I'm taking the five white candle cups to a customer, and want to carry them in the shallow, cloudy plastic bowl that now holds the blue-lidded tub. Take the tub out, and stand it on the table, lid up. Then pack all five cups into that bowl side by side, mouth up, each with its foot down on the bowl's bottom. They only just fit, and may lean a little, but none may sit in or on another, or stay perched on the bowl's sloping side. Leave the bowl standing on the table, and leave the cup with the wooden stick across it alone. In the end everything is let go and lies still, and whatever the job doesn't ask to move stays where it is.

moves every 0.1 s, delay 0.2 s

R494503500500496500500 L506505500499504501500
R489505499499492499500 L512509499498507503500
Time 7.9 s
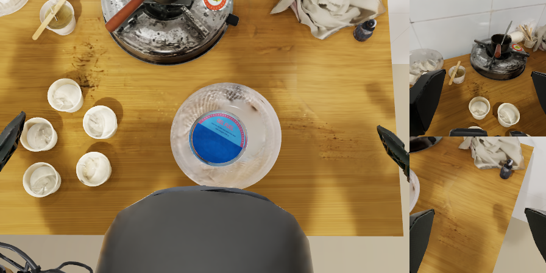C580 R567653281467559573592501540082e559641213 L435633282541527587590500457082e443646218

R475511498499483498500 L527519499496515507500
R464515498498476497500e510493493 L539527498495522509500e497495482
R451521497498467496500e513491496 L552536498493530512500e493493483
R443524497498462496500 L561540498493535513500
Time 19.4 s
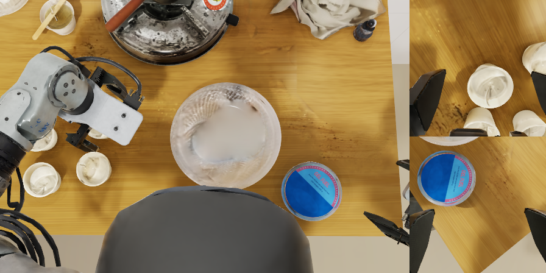C580 R561664256447575539560500580082e574614195 L460679282520597486449499414081e430625247

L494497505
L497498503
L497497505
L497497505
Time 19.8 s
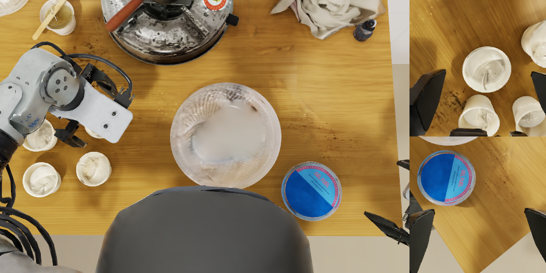C580 R561664256447575539560500580082e574614195 L456679284516598487447498415081e430623248

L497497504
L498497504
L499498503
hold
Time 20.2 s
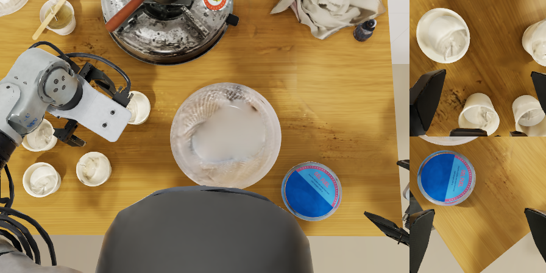C580 R561664256447575539560500580082e574614195 L455679284517598488448498414081e429623248

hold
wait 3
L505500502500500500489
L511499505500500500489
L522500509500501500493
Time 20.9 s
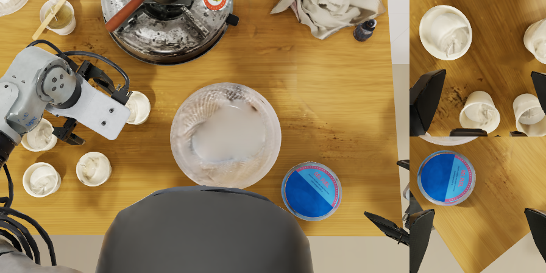C580 R561664256447575539560500580082e574614195 L455678285517598489449499414079e430623248

L529501511
L527506510
L520511509e516502516
L509519504e512501510
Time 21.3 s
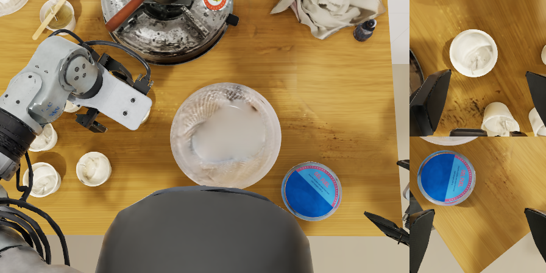C580 R561664256447575539560500580082e574614195 L465677289520598490449502414071e434624252

L503524500
L501523496
L500517497
L499510498
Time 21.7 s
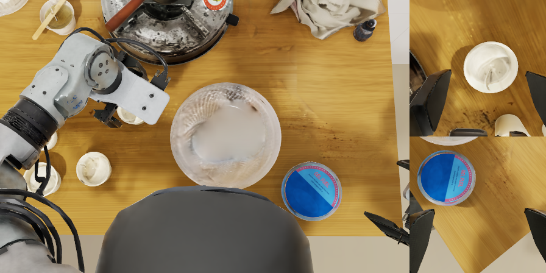C580 R561664256447575539560500580082e574614195 L469684291518598490449500414071e438626256

L499506498
L499504498
L500503498
L500503498
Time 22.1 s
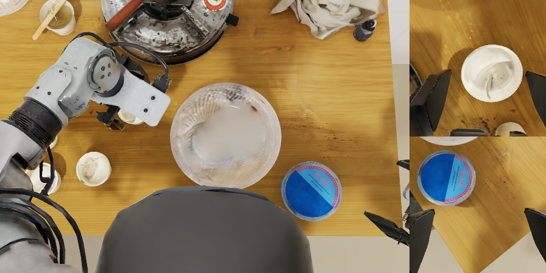C580 R561664256447575539560500580082e574614195 L468686291518598489450500414071e439627256

L500502498
L500502498
hold
hold
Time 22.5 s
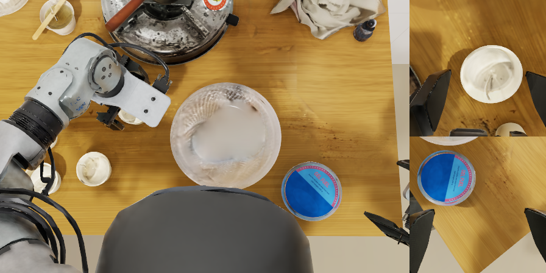C580 R561664256447575539560500580082e574614195 L468686291517598489449499414071e439627256

hold
hold
L501500500500500500476
L500500500500500500476
L500500500500500500487
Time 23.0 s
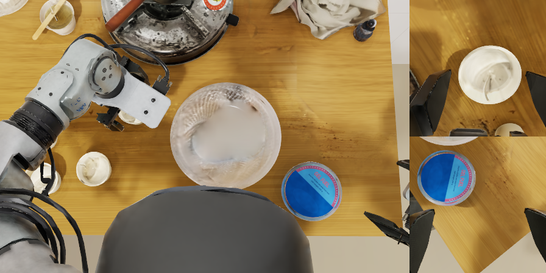C580 R561664256447575539560500580082e574614195 L468686290517598489449499414066e439627256

L500500500500500500493
L500500500500500500493
L500500500500500500493
L500494500
L499489500
L501477500
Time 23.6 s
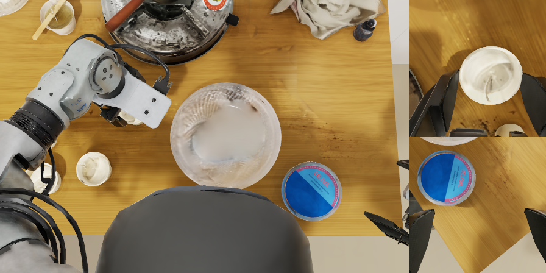C580 R561664256447575539560500580082e574614195 L469686290517598489449500414055e439626256

L502467501
L514465495
L524469489
L541480479
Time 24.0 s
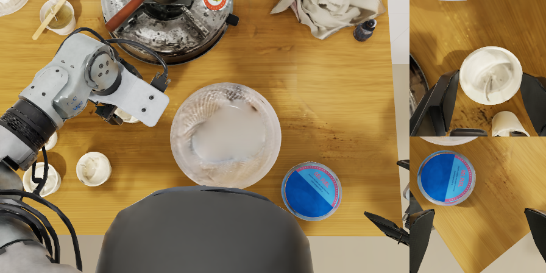C580 R561664256447575539560500580082e574614195 L468679290516598489448499414055e437625256

L550488473e513500511
L557496468e523504516
L556501465
L554503463
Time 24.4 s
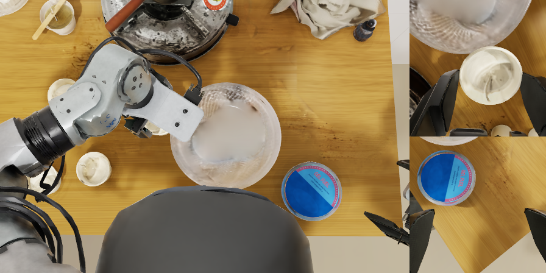C580 R561664256447575539560500580082e574614195 L483673283517598490448500415055e440625257

L549502470
L534501480501497502490
L523501487501498501490
L509501496501498501504e511495506
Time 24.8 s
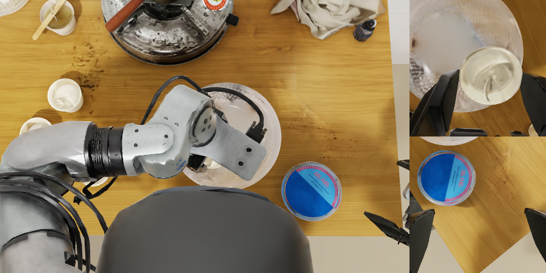C580 R561664256447575539560500580082e574614195 L502673269518598487447499415055e452628262

L505500500e505494505
L500500499500499501490
hold
L501499500500500500504
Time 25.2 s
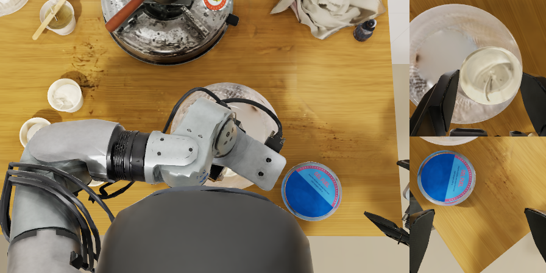C580 R561664256447575539560500580082e574614195 L506674268517598489449499414055e458628264

L502499500
L502499500500501499490
hold
L501499501500500500504
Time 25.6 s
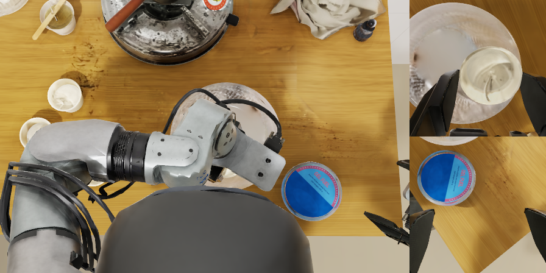C580 R561664256447575539560500580082e574614195 L506674267517598489449499414055e458628264

hold
L500500501500499500490
hold
L500500500500500500504
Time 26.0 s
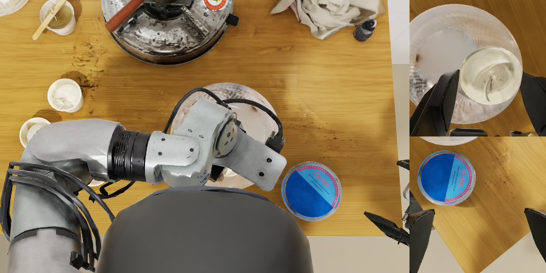C580 R561664256447575539560500580082e574614195 L506674268517598489449500414055e458628264

L500504500
L501508500500500500490
L501518501
L501525500500500500504
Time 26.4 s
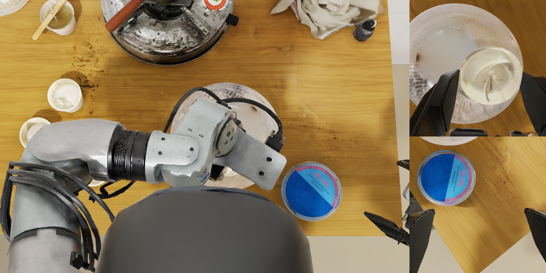C580 R561664256447575539560500580082e574614195 L506674268517598489450499414055e458629263

L500527501
L500524502501501501490
L499517502
L499512501501501500504
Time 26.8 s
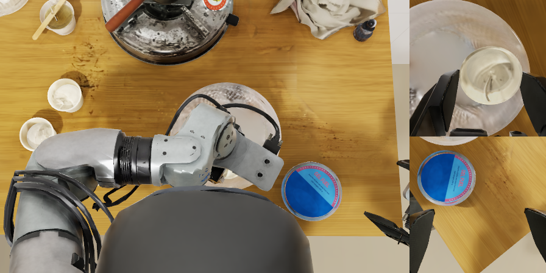C580 R561664256447575539560500580082e574614195 L507683268517598488450498413055e458632261

L499506500
L499503500501501500490
hold
L500501500501500501504
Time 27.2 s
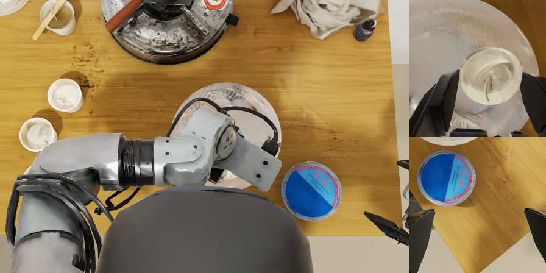C580 R561664256447575539560500580082e574614195 L507685268518598488450499414055e458633260

L500501500501500500517
L499501501501500501516
L500501500500501500511
hold
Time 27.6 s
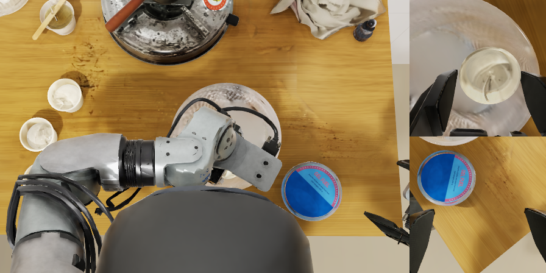C580 R561664256447575539560500580082e574614195 L507685268517598489450499414063e459633260

hold
hold
hold
L500494500
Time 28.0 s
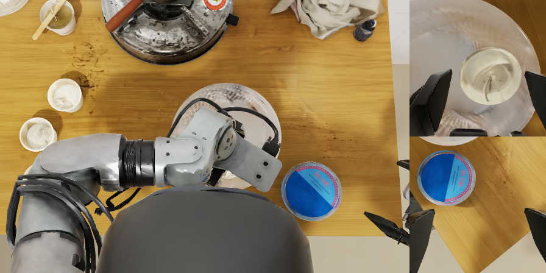C580 R561664256447575539560500580082e574614195 L507685268517598489449499414069e458633260

L500489500
L495479500500499499500
L489473499500497498500
L471477497499493496500
L459483495498490494500
L444491494497487492500
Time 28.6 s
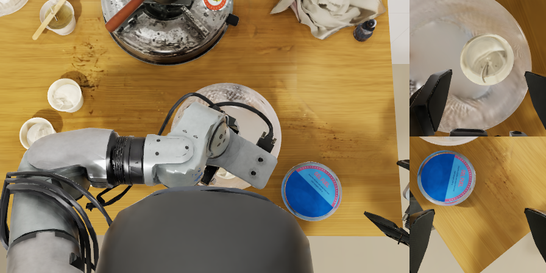C580 R561664256447575539560500580082e574614195 L503679269518598490452500413069e453631260

L442493494498488489500
L439495496499487488500
L441493499500487487500
L445492501501487487500
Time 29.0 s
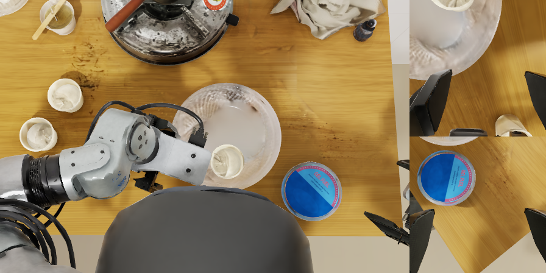C580 R561664256447575539560500580082e574614195 L480679266524596489468497405069e433627248

L446493504501487488500
L461493506502490490500
L472494507502492492500
L487495506502496495500e498496493
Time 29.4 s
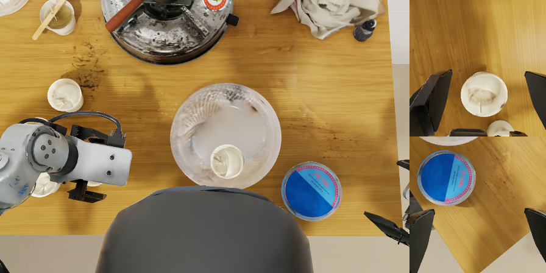C580 R561664256447575539560500580082e574614195 L459679263536593491483497401069e421615233

L494497503501497498500e499500495
L498498503
L497499501
L498500499
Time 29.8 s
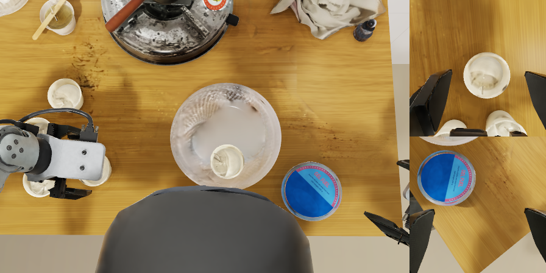C580 R561664256447575539560500580082e574614195 L454678265542591495488500401069e419612230

L498500499
hold
hold
hold
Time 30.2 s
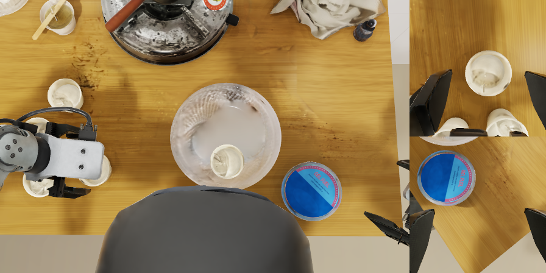C580 R561664256447575539560500580082e574614195 L454677265542591496489500401069e419613229

hold
L499504499
L499509499
L499517499
L499523498
L498521499
L498517500
L498509500
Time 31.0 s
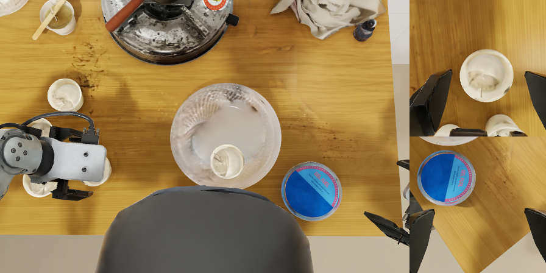C580 R561664256447575539560500580082e574614195 L454683264542591495489499401069e420616229

L500504500
hold
hold
L500501500500501500478
